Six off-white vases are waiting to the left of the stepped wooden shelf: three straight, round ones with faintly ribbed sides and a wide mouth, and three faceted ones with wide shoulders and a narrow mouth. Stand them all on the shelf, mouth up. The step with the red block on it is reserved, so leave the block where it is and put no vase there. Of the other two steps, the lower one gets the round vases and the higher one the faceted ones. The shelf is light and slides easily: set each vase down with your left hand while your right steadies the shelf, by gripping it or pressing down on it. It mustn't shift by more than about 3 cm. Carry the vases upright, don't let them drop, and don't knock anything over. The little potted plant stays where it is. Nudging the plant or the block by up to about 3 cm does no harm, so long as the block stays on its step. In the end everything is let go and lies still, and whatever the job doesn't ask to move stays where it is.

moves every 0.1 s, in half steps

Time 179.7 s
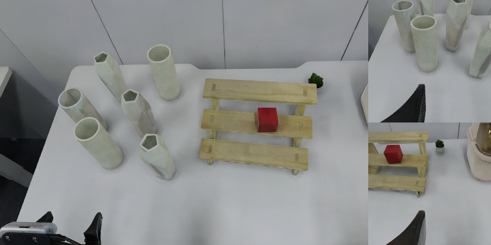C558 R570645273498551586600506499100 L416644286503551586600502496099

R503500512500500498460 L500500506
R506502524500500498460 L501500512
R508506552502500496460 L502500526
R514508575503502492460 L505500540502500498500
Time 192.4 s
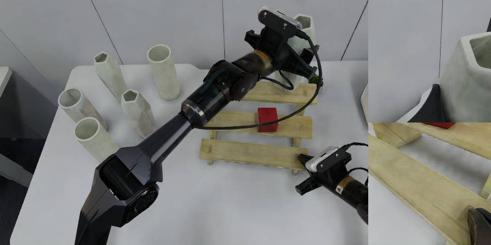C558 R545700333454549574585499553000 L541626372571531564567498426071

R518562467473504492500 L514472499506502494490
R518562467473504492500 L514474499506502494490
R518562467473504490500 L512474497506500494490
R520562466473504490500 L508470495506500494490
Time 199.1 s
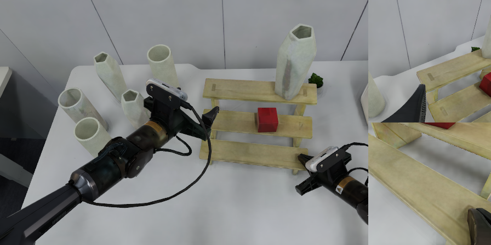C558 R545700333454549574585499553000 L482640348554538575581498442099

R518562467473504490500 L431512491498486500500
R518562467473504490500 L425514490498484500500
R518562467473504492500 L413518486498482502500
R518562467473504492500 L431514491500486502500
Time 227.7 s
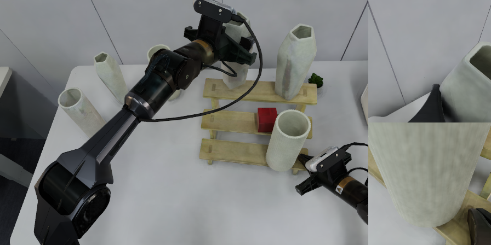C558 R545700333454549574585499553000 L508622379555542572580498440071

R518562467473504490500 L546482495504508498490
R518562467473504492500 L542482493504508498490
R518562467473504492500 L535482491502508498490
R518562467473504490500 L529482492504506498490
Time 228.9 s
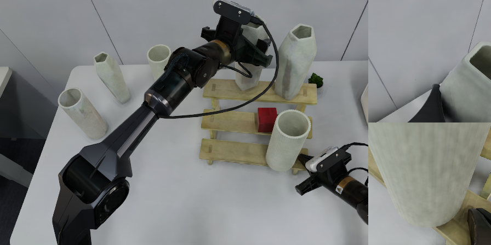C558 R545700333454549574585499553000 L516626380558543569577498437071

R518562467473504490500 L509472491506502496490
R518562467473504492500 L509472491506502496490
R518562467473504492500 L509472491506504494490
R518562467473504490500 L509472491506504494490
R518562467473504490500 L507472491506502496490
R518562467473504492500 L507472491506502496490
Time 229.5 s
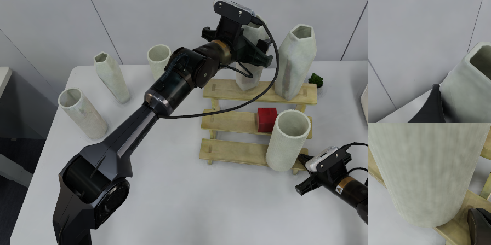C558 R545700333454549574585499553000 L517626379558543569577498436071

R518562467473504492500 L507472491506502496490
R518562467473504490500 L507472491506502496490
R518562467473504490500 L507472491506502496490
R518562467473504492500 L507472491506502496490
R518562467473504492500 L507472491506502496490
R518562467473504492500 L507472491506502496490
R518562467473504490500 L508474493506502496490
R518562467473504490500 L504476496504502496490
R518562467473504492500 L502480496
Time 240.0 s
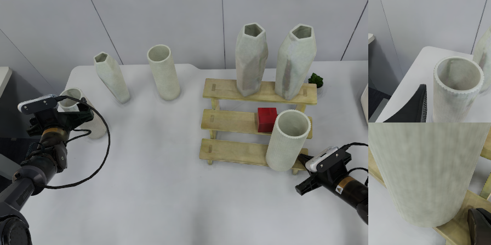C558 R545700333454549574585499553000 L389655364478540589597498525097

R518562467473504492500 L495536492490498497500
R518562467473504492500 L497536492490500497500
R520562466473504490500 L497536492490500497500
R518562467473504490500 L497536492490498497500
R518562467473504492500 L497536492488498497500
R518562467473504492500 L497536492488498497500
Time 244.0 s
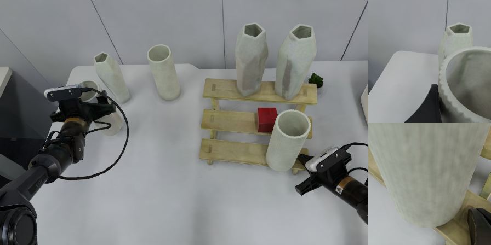C558 R545700333454549574585499553000 L406656371492541591600498510074

R518562467473504490500 L558500472496514500490
R518562467473504492500 L558502472496516500490
R518562467473504492500 L564502469494518500490
R518562467473504490500 L578502464494520500490
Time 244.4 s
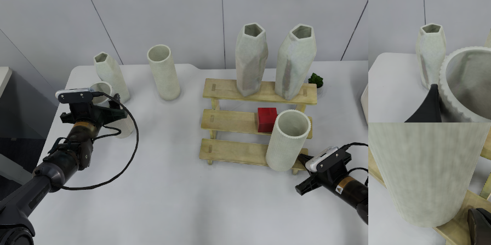C558 R545700333454549574585499553000 L418654366502541591600498498074

R518562467473504490500 L560504471496516500490
R518562467473504492500 L560506471496516500490
R518562467473504492500 L564506469496518500490
R518562467473504490500 L578504464496522500490
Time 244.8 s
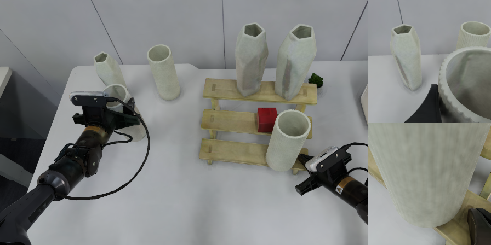C558 R545700333454549574585499553000 L429653361512541591599498488074

R520562466473504490500 L558506472496516500490
R518562467473504492500 L558506472494518500490
R518562467473504492500 L564506469494520500490
R518562467473504490500 L577504462494524500490
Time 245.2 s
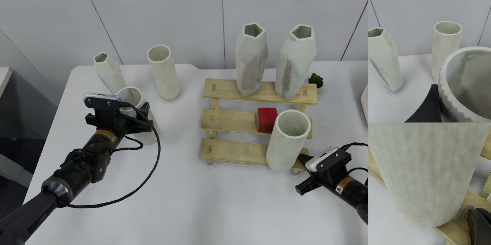C558 R545700333454549574585499553000 L438651358520541589598498479074

R518562467473504490500 L558506472496518502490
R518562467473504492500 L558508472496518502490
R518562467473504492500 L566508469496520502490
R518562467473504490500 L578506464496524502490
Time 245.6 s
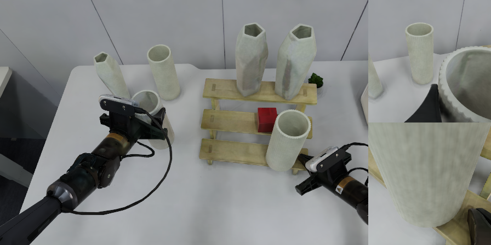C558 R545700333454549574585499553000 L450651353531541586594498467074

R518562467473504490500 L556506472496518500490
R518562467473504492500 L556506474496518500490
R518562467473504492500 L564504471496520500490
R518562467473504490500 L580502466496524502490
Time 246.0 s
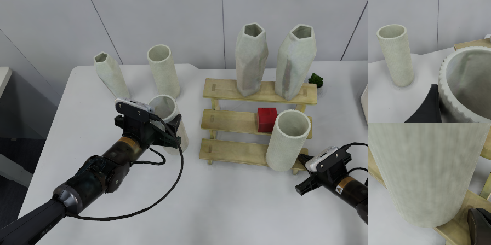C558 R545700333454549574585499553000 L462651347542542581589498455074

R518562467473504490500 L560502477498518502490
R518562467473504492500 L561500479498518502490
R518562467473504492500 L566502477498518502490
R518562467473504490500 L582506472498522502490
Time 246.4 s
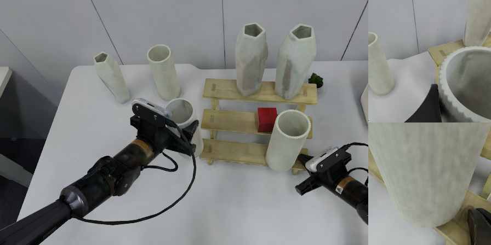C558 R545700333454549574585499553000 L473649343551541576583498445074

R518562467473504490500 L561508479496516502490
R518562467473504492500 L561510481496516502490
R518562467473504492500 L569508481496518502490
R518562467473504490500 L584510476498522502490
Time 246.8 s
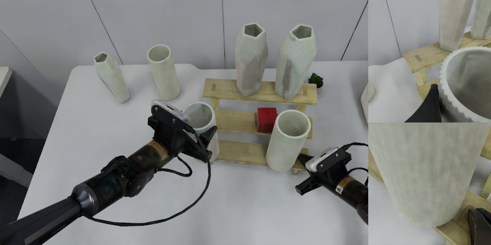C558 R545700333454549574585499553000 L484649339558541570577498437074

R518562467473504490500 L563510483498516502490
R518562467473504492500 L563510487498514502490
R518562467473504492500 L572506493498516502490
R520562466473504490500 L582504492498518502490
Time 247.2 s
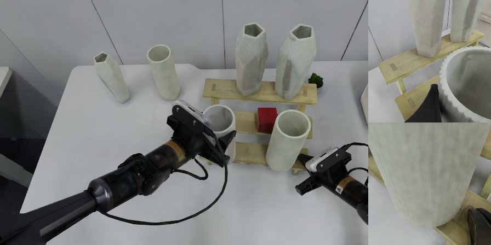C558 R545700333454549574585499553000 L493649337563542565572498431074

R518562467473504490500 L566506495498512502490
R518562467473504492500 L556510500498510502490
R518562467473504492500 L546512505498506502490
R518562467473504490500 L543512507498506502490
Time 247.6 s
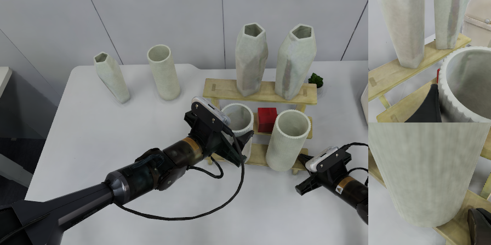C558 R545700333454549574585499553000 L504649337568541561567498426074

R520562466473504490500 L538512505
R518562467473504492500 L533510506
R518562467473504492500 L526510504498504502490
R518562467473504490500 L518510505
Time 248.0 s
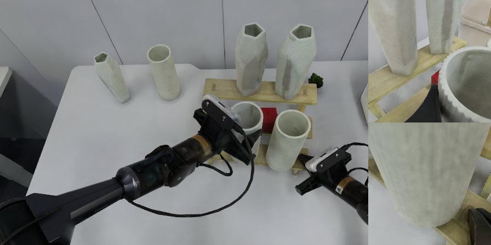C558 R545700333454549574585499553000 L509650337569541560566498425074

R518562467473504490500 L516514505
R518562467473504492500 L516518505
R518562467473504492500 L516520505
R518562467473504490500 L514518503
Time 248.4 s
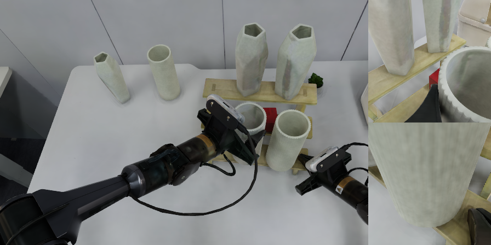C558 R545700333454549574585499553000 L511652338569543558565498424074

R518562467473504490500 L510512503
R518562467473504492500 L508506503
R518562467473504492500 L508502503
R518562467473504490500 L506500504
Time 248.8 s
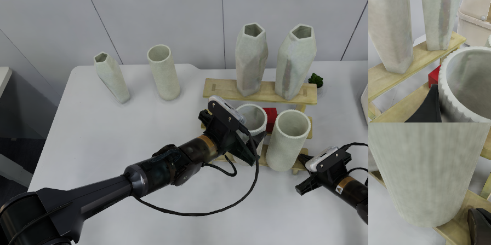C558 R545700333454549574585499553000 L511653338569543558565498424074

R518562467473504490500 L506500504
R518562467473504492500 L506500504
R518562467473504492500 L506500504
R518562467473504490500 L506500504
R518562467473504490500 L506500504
R518562467473504492500 L504502502
R518562467473504492500 L504502502
R518562467473504490500 L504502502
R520562466473504490500 L504502502
R518562467473504492500 L504502502
R518562467473504492500
R518562467473504490500 L504502502
R518562467473504490500
R518562467473504492500
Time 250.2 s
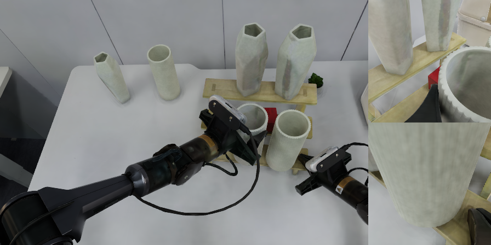C558 R545700333454549574585499553000 L512653338569543558565498424074

R518562467473504492500
R518562467473504490500
R518562467473504490500
R518562467473504492500
R518562467473504492500
R518562467473504490500 L496508498
R518562467473504490500 L494516498
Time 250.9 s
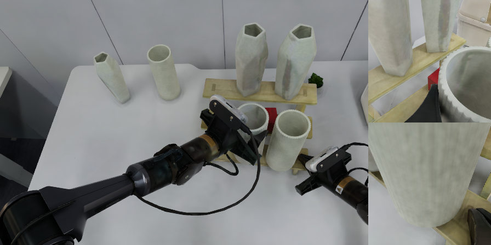C558 R545700333454549574585499553000 L512653338570542558565498424074

R518562467473504492500 L494530496
R518562467473504492500 L492542497
R518562467473504490500 L492548497
R518562467473504490500 L492546497
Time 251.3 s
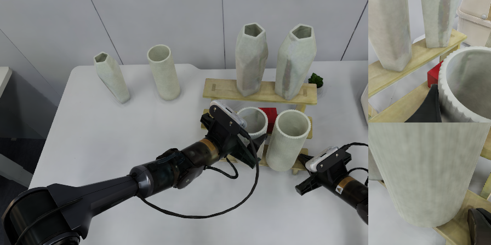C558 R545700333454549574585499553000 L512657338570541559565498424074

R518562467473504492500 L492536499
R518562467473504492500 L492528499
R518562467473504490500 L492528499496500504526
R518562467473504490500 L490528497494500504526
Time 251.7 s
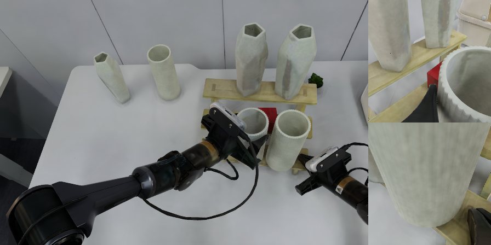C558 R545700333454549574585499553000 L513658338571539559565498424086

R518562467473504492500 L490528497494500506521
R518562467473504492500 L488530497492500507500
R518562467473504490500 L488532497493500509500
R518562467473504490500 L488532497493500509500
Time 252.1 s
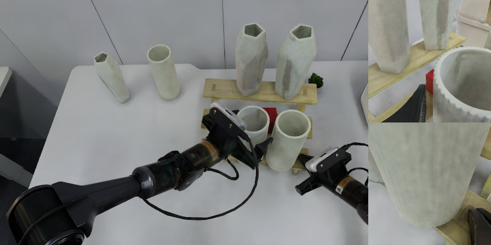C558 R545700333454549574585499553000 L513657338571538559564498423098

R518562467473504492500 L486532497493498509500
R518562467473504492500 L477528492493498509500
R518562467473504490500 L469522484491498511500
R518562467473504490500 L446514470489498513500
R518562467473504492500 L427508457487498515500
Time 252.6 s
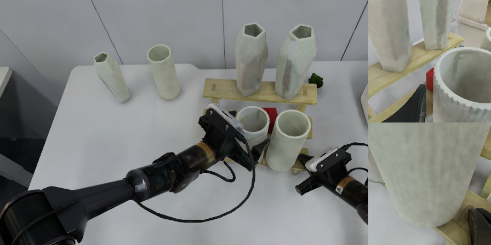C558 R545700333454549574585499553000 L510655335571538559564498423098

R518562467473504492500 L439518464489498515500
R518562467473504490500 L428526475489492513500
R518562467473504490500 L414532482489488513500
R518562467473504492500 L409534487489486511500
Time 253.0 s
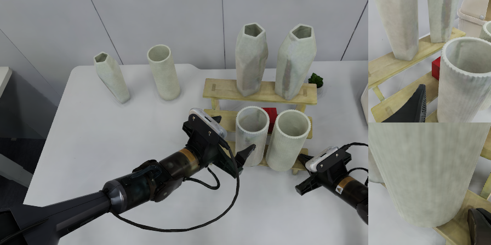C558 R545700333454549574585499553000 L500652332569540560567498425098

R518562467473504492500 L406534503491482511500
R518562467473504490500 L405536519491478511500
R518562467473504490500 L402534529491476509500
R518562467473504492500 L425532520491482509500
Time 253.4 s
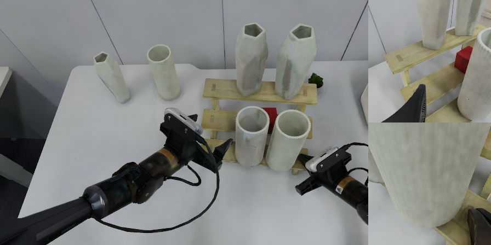C558 R545700333454549574585499553000 L487653336561541568575498434098

R518562467473504492500 L428532523491482509500
R518562467473504490500 L424532530490480507500
R518562467473504490500 L412534537488476507500
R518562467473504492500 L432534525488480507500
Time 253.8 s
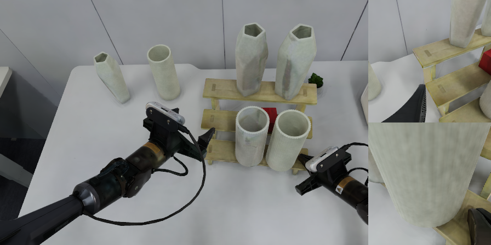C558 R545700333454549574585499553000 L478652342554541573581498441098

R518562467473504492500 L434532525488480507500
R518562467473504492500 L428532531488478507500
R518562467473504490500 L415534540488474507500
R518562467473504490500 L432532529488480507500
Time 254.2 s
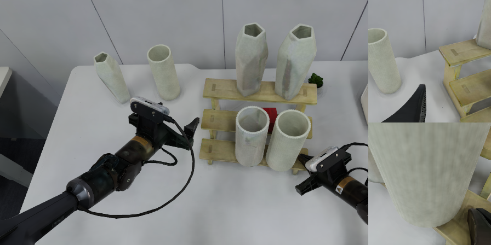C558 R545700333454549574585499553000 L467652349545540580588498452098

R518562467473504492500 L436532531488480507500
R518562467473504492500 L431534537488480505500
R518562467473504490500 L421536546486476505500
R518562467473504490500 L436536533486480505500
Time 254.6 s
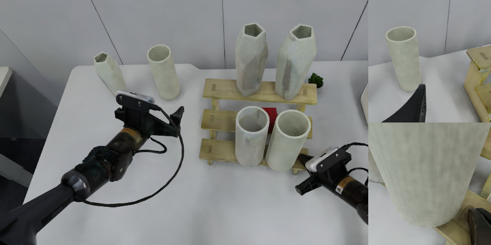C558 R545700333454549574585499553000 L457652357535540584593498462098

R518562467473504492500 L440534531488482505500
R518562467473504492500 L432536535486480505500
R520562466473504490500 L421536544486478505500
R518562467473504490500 L438534531486482503500
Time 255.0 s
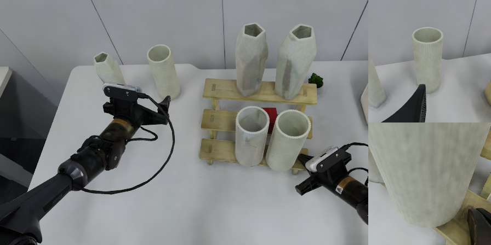C558 R545700333454549574585499553000 L448652365526540588596498472098

R518562467473504492500 L438536531486484503500
R518562467473504492500 L434536535486482503500
R518562467473504490500 L423536542486480503500
R518562467473504490500 L440536529486484503500
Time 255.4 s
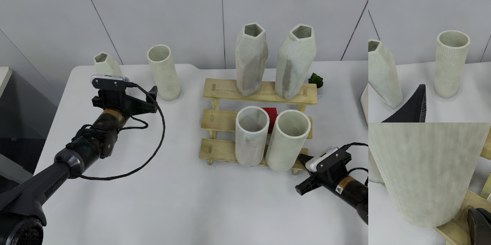C558 R545700333454549574585499553000 L439652372518540590598498481098

R518562467473504492500 L438538529486484503500
R518562467473504492500 L432538533486482501500
R518562467473504490500 L425536542486480501500
R518562467473504490500 L438536529486484501500
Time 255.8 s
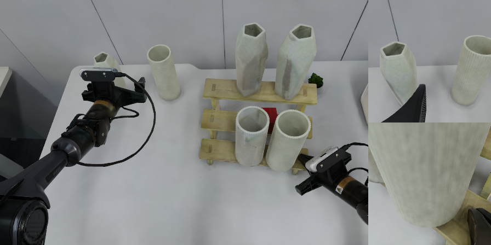C558 R545700333454549574585499553000 L430652380510540591599498490098

R518562467473504492500 L438536529486486501500
R518562467473504492500 L432538533486484501500
R520562466473504490500 L427536538486484501500
R518562467473504490500 L438536527486486501500
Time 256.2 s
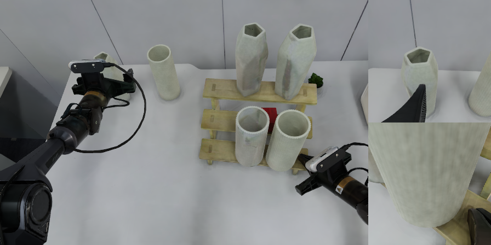C558 R545700333454549574585499553000 L420653387503540591600498497098

R518562467473504492500 L445536520486488501500
R518562467473504492500 L451538518486490501500
R518562467473504490500 L455536515486490501500
R518562467473504490500 L459536511486490499500
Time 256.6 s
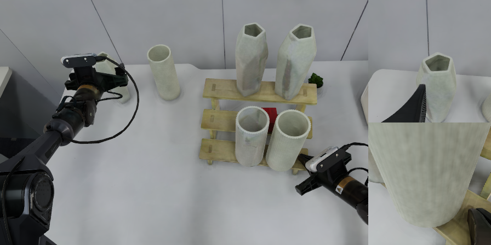C558 R545700333454549574585499553000 L414653392499541591600498502098

R518562467473504492500 L466536507486492499500
R518562467473504492500 L470536504486494499500
R518562467473504490500 L476538498486496499500
R518562467473504490500 L478538496486496499500
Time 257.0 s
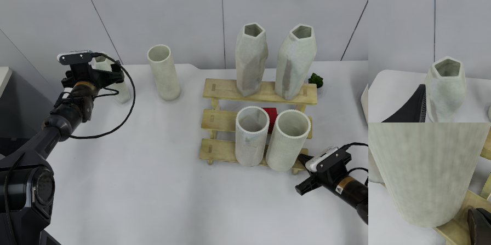C558 R545700333454549574585499553000 L411653394497541591600498504098

R518562467473504492500 L478536498488496501500
R518562467473504492500 L476536500488494501500
R518562467473504490500 L474536500488494499500
R518562467473504492500 L478534496486494499500
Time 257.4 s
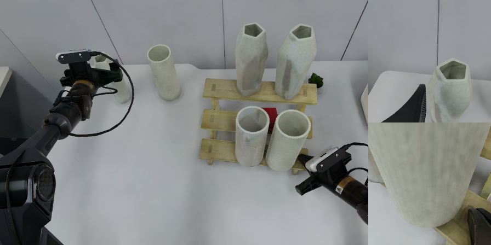C558 R545700333454549574585499553000 L409653396496541591600498505098

R518562467473504492500 L481534491486496499500
R518562467473504490500 L487536489486496499500
R518562467473504490500 L487536489486498499500
R518562467473504492500 L489536489486498501500
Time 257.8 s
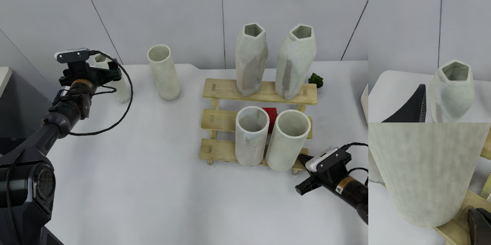C558 R545700333454549574585499553000 L409653396496541591600498506098

R518562467473504492500 L487536489488496499500
R518562467473504490500 L489536489488498501500
R518562467473504490500 L489536489488498499500
R518562467473504492500 L489534489488498499500
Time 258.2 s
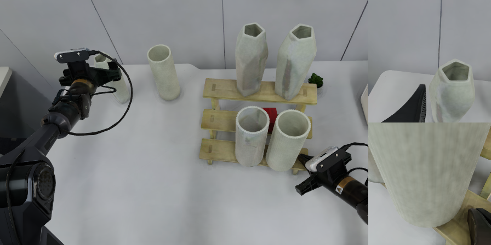C558 R545700333454549574585499553000 L409653396496541591600498506098

R518562467473504492500 L489536489488498499500
R518562467473504490500 L487534489488496501500
R518562467473504490500 L487534489488496501500
R518562467473504492500 L489534489488498501500
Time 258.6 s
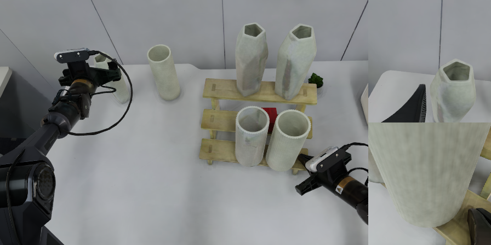C558 R545700333454549574585499553000 L408653396495541591600498506098

R518562467473504492500 L491534489488498499500
R518562467473504490500 L491534489488498499500
R518562467473504490500 L491534489488498499500
R518562467473504492500 L491534489488498499500
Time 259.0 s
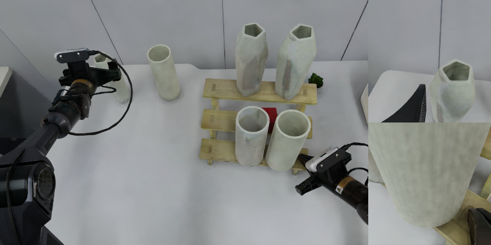C558 R545700333454549574585499553000 L408653396495541591600498506098

R518562467473504492500 L489534489488498499500
R518562467473504490500 L489534489488498499500
R518562467473504490500 L489534489488498499500
R518562467473504492500 L489534489488496501500
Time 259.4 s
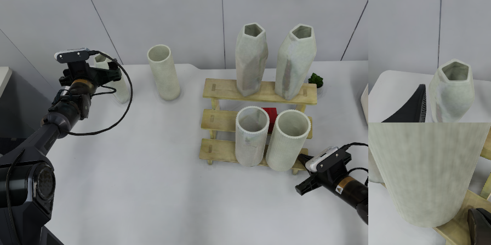C558 R545700333454549574585499553000 L409653396496541591600498506098

R518562467473504492500 L487534489488496501500
R518562467473504490500 L489534489488496501500
R518562467473504490500 L489534489488498499500
R518562467473504492500 L491534489488498499500
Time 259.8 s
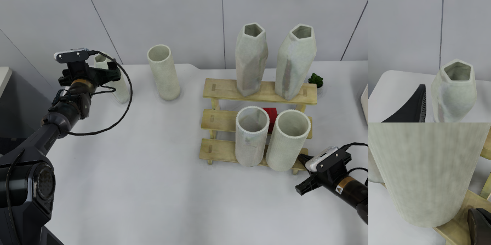C558 R545700333454549574585499553000 L408653396495541591600498506098

R518562467473504492500 L491534489488498499500
R518562467473504490500 L491534489488498499500
R518562467473504490500 L491534489488498499500
R518562467473504492500 L491528491488498499500
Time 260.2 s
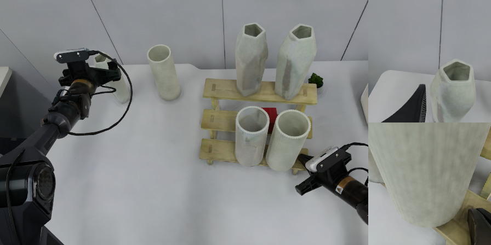C558 R545700333454549574585499553000 L408653396495541591600498506098

R518562467473504492500 L492522495488498499500
R518562467473504490500 L491526509488498499500
R518562467473504490500 L492534521490498501500
R518562467473504492500 L490560527488498501500
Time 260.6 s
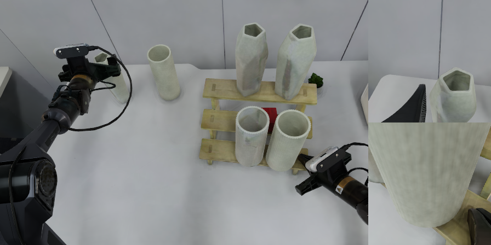C558 R545700333454549574585499553000 L408652400495540592600498506098

R518562467473504492500 L488580529486498501500
R520562466473504490500 L486596531486498499500
R518562467473504490500 L486602533488498499500
R518562467473504492500 L486586523490498499500
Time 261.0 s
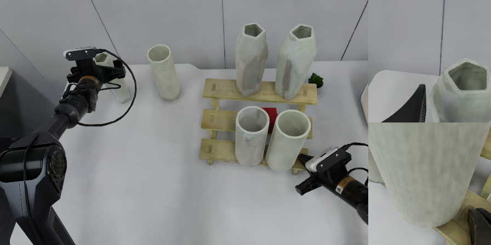C558 R545700333454549574585499553000 L408664406495543590600498506098

R518562467473504492500 L488580523490498501500
R518562467473504490500 L488576525492498499500
R518562467473504490500 L490562521492498501500
R518562467473504492500 L489554513492498499500
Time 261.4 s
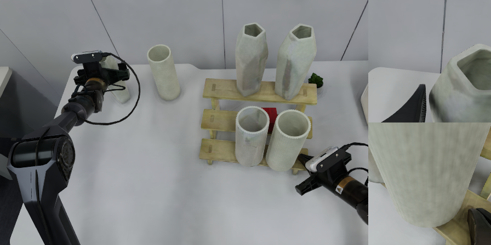C558 R545700333454549574585499553000 L407672411495543590600498506098

R518562467473504492500 L490538503492498499500
R518562467473504490500 L490528497492498499500
R518562467473504490500 L489526493492498499460
R518562467473504492500 L489526491492498499460
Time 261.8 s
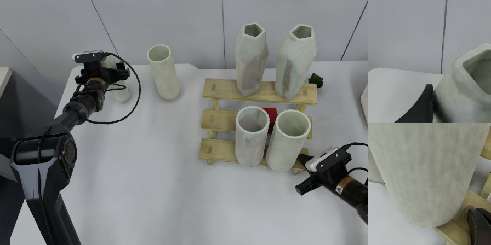C558 R545700333454549574585499553000 L407673412495543590600498506078

R518562467473504492500 L491528491492498501460
R518562467473504490500 L491530489490498501460
R518562467473504490500 L491530489490498501460
R518562467473504492500 L489530489490498501460
